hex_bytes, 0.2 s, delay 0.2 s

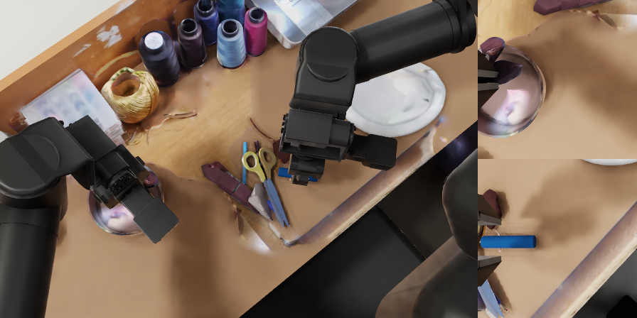R 113 897 233, 0 100 0, -16 1 -99, 33. L -183 839 176, 0 100 0, -72 0 -69, 6. Camera 965, 0 96 26, 100 0 0

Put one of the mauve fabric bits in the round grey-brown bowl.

80880281F800800800B067FB81B836800800800FFF
